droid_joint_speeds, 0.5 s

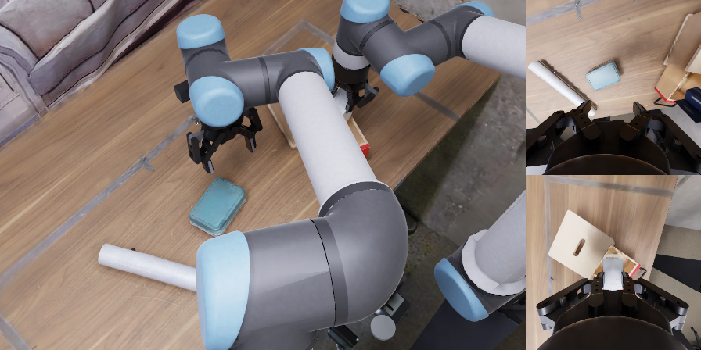R joints -197 -94 121 -121 -91 64, 460 -258 191, 8 -4 -100, -99 -15 -7, 30. L joints -217 -67 85 -94 -95 -21, 533 -3 191, -24 6 -97, -26 -97 0, 85. Camera 51 446 1183, 35 -40 -85, -75 -66 0

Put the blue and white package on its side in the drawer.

[0.00, 0.04, 0.04, -0.09, 0.00, -0.01, 0.76, 0.00, 0.00, 0.00, 0.00, 0.00, 0.00, 0.00]
